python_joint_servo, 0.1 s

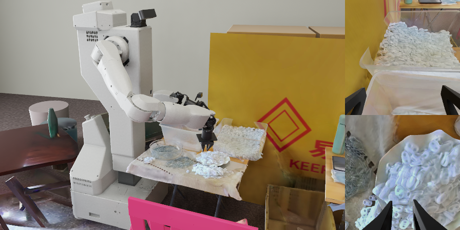R joints -59 -40 89 90 3 -15 65, 513 -80 83, -13 23 -96, 86 52 1, 24. L joints -32 4 3 -127 4 27 -1, 441 247 181, 93 1 -37, 0 -100 -1, 89. Camera 893 -1730 902, -31 89 -34, 94 33 0
right.servo_j([-1.032, -0.694, 1.561, 1.579, 0.057, -0.269, 1.133])
right.gripper.move(0.024)
left.servo_j([-0.553, 0.066, 0.054, -2.210, 0.071, 0.464, -0.009])
left.gripper.move(0.089)

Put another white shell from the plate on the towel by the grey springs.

right.servo_j([-1.023, -0.686, 1.565, 1.561, 0.057, -0.264, 1.127])
right.gripper.move(0.025)
